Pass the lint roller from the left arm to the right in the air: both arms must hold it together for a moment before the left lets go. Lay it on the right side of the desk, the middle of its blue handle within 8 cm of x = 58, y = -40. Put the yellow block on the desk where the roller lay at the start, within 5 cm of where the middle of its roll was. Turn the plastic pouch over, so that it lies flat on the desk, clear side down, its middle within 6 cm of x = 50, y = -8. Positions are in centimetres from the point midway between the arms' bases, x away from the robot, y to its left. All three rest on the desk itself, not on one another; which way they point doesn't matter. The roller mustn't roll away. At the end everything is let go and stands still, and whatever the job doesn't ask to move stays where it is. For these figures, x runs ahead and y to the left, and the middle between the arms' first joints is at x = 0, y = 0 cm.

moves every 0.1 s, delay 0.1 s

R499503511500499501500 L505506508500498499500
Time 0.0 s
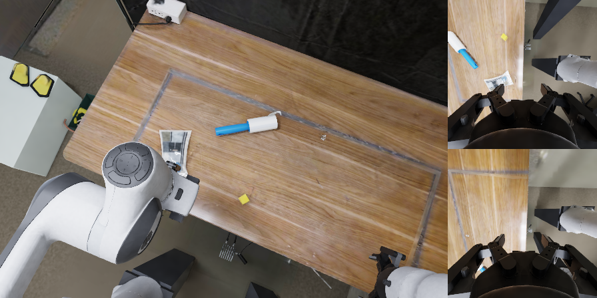C576 R584683216501600499461499408085e538597107 L466686262498600495464494407085e424596156

R497505522501497502500 L510511516500496497500
R494510543501495504500 L520523532500492495495
R490516561500493506500 L529535544499488493495
R488522578499491508500 L536546556497484491494
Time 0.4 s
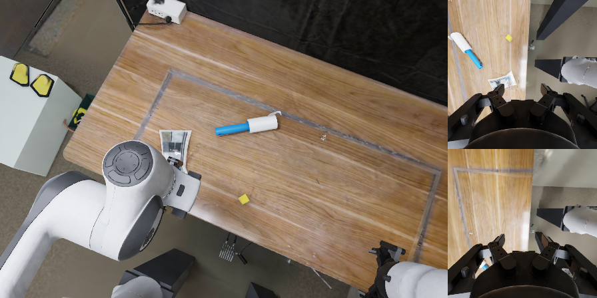C576 R584683221501600502464502407085e540595111 L469687267502600499466499406082e425595160

R487527589498490510500 L540552565495483491500
R488530596498489510500 L543555570495482491500
R488530598498489510500 L544556573495482491500
R489530598498490510500 L546556573496482491495
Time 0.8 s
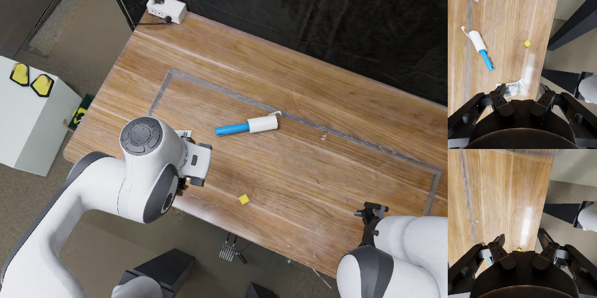C576 R581688244493600504473502404085e549590132 L479699283513599500481503402078e434590180

R488528597499490510500 L547555572496482490495
R488526597499490510500 L547554572497481490494
R488525596500489510500 L547553572497482490500
R488524592500490509500 L544551569498483491500
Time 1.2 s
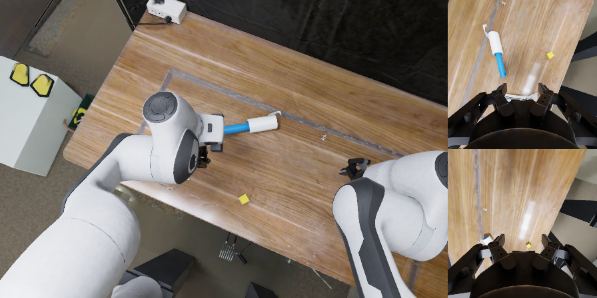C576 R578695270485599503484500401085e558591159 L492713303524597502499502400072e444591206

R488523586500490509500 L542549566498484491500
R490520571499492508500 L536542555499487493500
R491516558499493507500 L531535545499489494500
R494510537499496505500 L521523530499493496500
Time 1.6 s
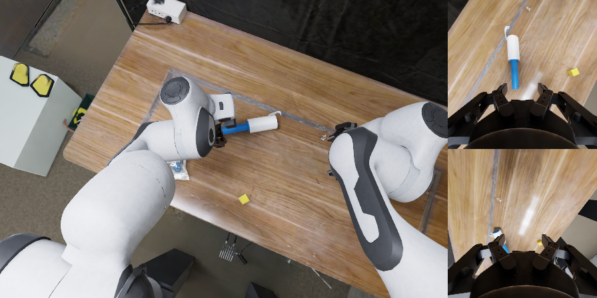C576 R575701293478598503493501400085e563600180 L502725320531595505513501401072e453599225

R495505521499497504500 L513513518499495497500
R495502509499498503500 L508506510499496498500
R495500503498499503500 L505503505499497498500
R495500501498499503500 L504503503499497499500
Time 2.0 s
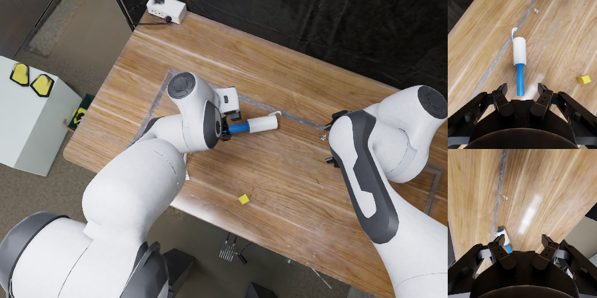C576 R575703300476597502495501400085e564605187 L505729326533594506516501401072e456603231

R495501501 L503504502499497499500
R496502502 L503505502
R498503503 L503505502
R499504502 L502504502
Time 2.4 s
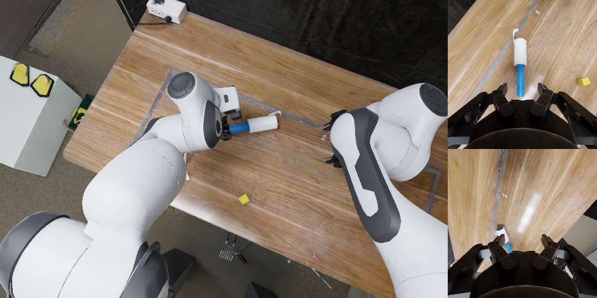C576 R574702300474597501496500400085e565605188 L506729326533594506518500402072e456604231

R500503502 L501503503
R500501501 L500502502
hold
R500498499
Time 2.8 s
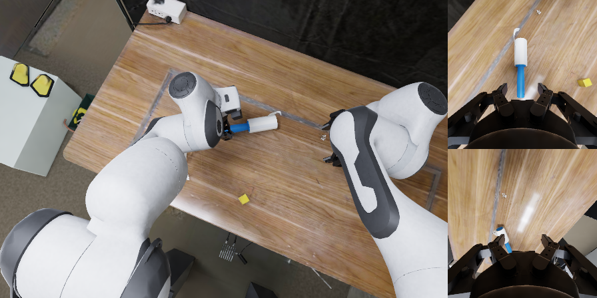C576 R574704301474597500496499400085e565606189 L506730326533594506519499402072e456604232

R500498499
R500499498
R500499498
R500499498
R500499498
R500499498
R500499498
R500499498
R500499498 L500506500
R500499498 L500513501
R500499498 L500526502
R500499498 L500539503
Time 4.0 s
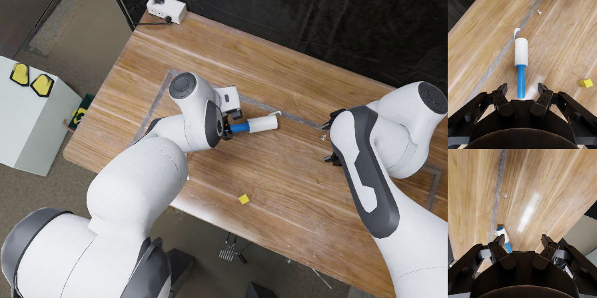C576 R574703301474596500496499400085e565606189 L506731327533594506519499402072e457605233

R500499498 L500548505
L501552506
L501546507
L502539508
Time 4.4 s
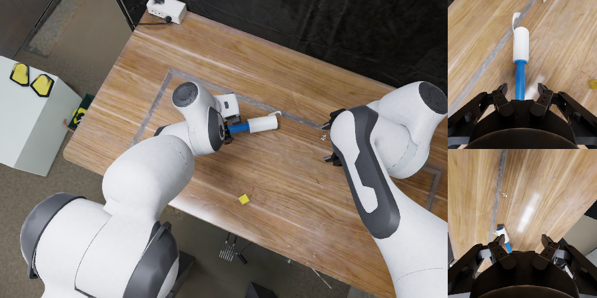C576 R574703301474597500496499400085e565606189 L506743326533594506521499402072e459610239

L502527508
L502518507501503499500
L502509506501503499500
L501504505501503499500
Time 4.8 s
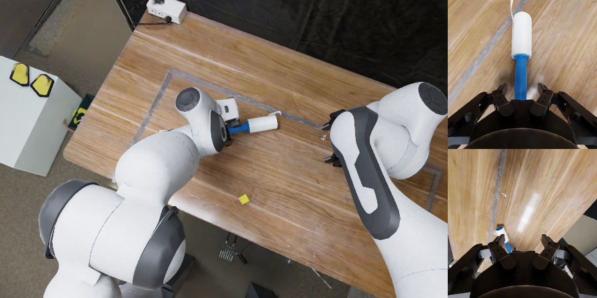C576 R574703300474596500496499400085e565605189 L506752327533594505521498402072e460615244

L501502504502502499460
L501501503502502500460
L501502502501503500460
L501502501501503500460
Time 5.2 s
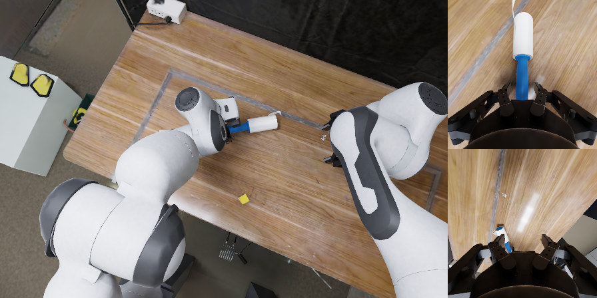C576 R574703300474596500496499400085e565605189 L506752328533594506521499402048e460616244

L500502501501502500460
L500502501500501500472
L500502501500501500472
L500502501500501500472
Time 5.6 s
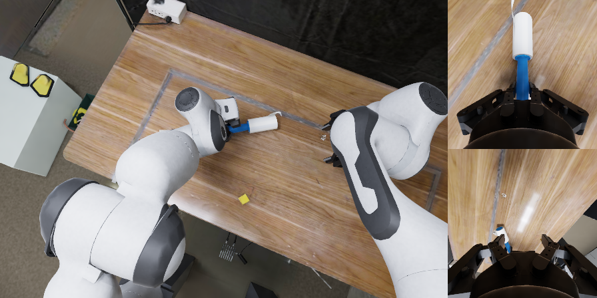C576 R574703300474597500496499400085e565605189 L506752328533594506519500402028e460616244

L501502501
L501502500
L501502499
L501502499
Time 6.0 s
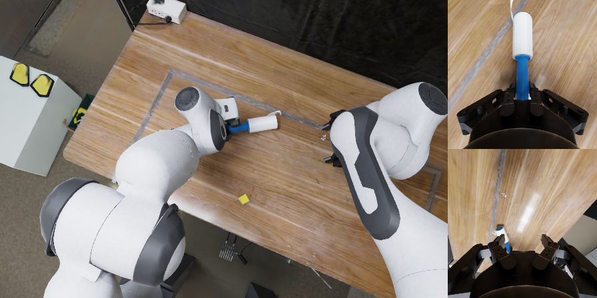C576 R574703300474597500496499400085e565605189 L506752328534594506518500402028e460616244

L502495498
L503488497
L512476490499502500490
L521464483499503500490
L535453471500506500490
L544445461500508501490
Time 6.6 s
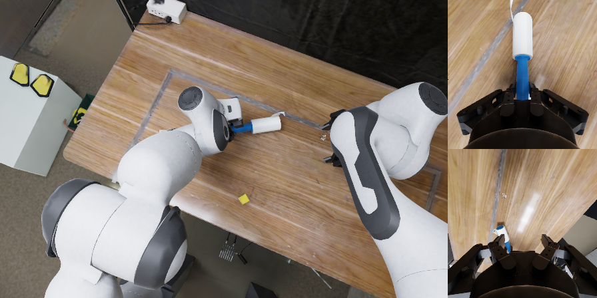C576 R574703301474597500496499400085e565605189 L511750327535594505515500401028e461615243

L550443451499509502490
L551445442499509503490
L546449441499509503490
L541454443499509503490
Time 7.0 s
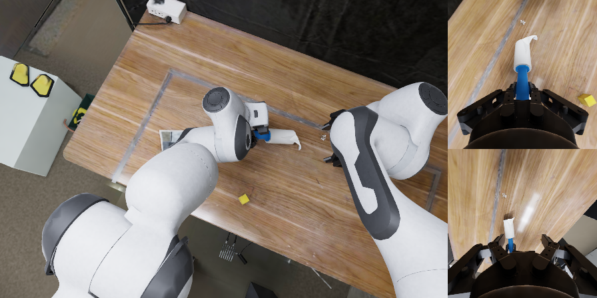C576 R574703301474597500496499400085e565605189 L530737317537593502505500400025e464609235

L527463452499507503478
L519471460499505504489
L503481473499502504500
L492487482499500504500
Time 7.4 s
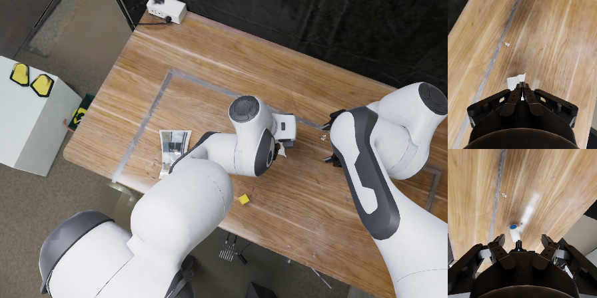C576 R574703301474597500496499400085e565605189 L545728305537593499496500400001e466605228

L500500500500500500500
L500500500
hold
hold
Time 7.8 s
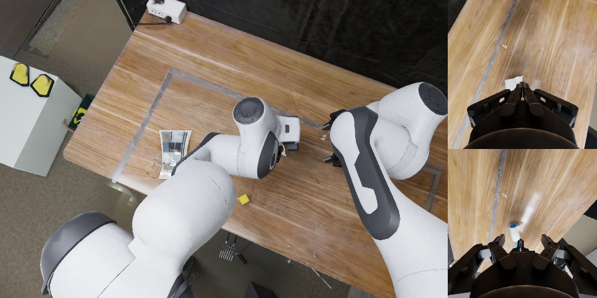C576 R574703301474597500496499400085e565605189 L546728304537593498495500400001e467605227

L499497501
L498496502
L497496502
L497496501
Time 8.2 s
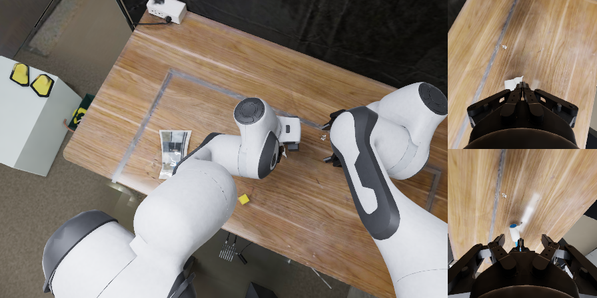C576 R574703301474597500496499400085e565605189 L547728304538593498495500400001e467605228

L497497500
L498497498
L498497498
L498497498
L498497498
L498498498
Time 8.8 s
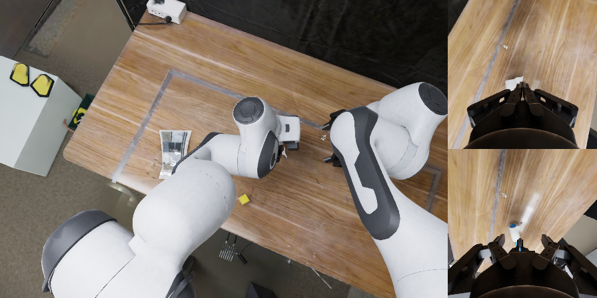C576 R574703301474597500496499400085e565605189 L547728305538593498495500400001e466605228

L498498498
L498499498
L497500497
L497501497
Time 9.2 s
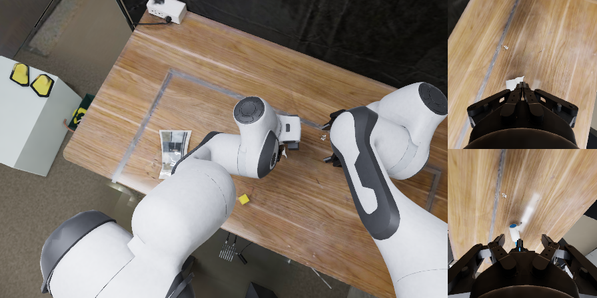C576 R574703301474597500496499400085e565605189 L547727305538593499495501400001e466605228

L497501497
L498501497
L499500498
hold
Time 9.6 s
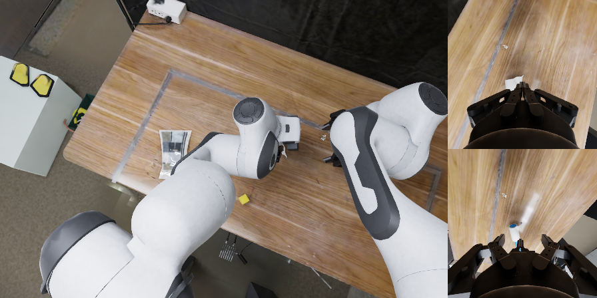C576 R574703301474597500496499400085e565605189 L546727304537593498495500400001e466605227

hold
hold
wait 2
L492501502500500500518
L483502504500499500518
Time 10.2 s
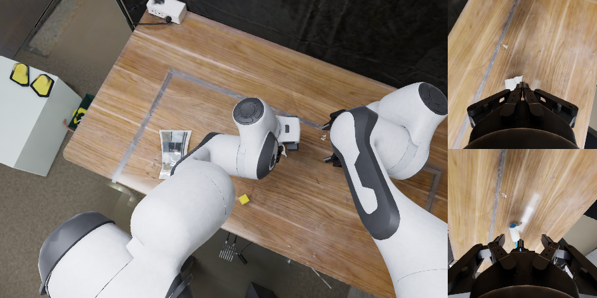C576 R574703301474597500496499400085e565605189 L546727304537593498495500400002e466605227

L466503508500497501537
L453504511500495501526
L441504513501494501540
L434504514501494501530
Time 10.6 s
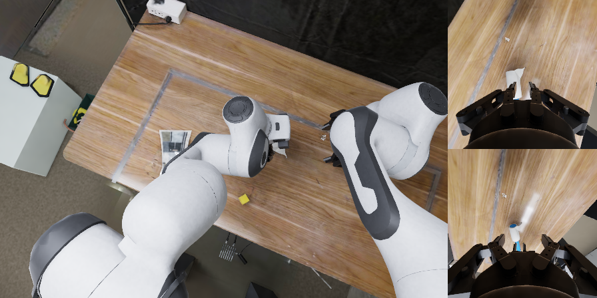C576 R574703301474597500496499400085e565605189 L537729306536593499500499400035e463603227

L436504513501495500529
L440503512501495500518
L453502509502496499509
L465501507502497498500
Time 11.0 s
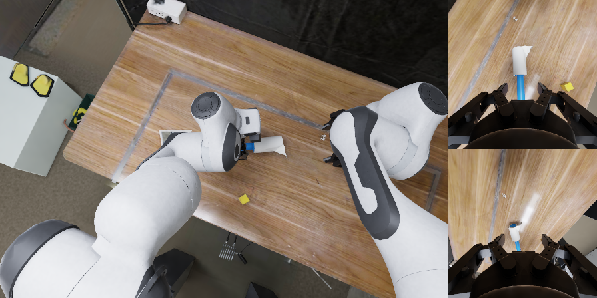C576 R574703301474597500496499400085e565605189 L517731311532595501507499400070e458601226

L482500504502499498500
L494499502
L501499502502501497500
L503499502502501497500
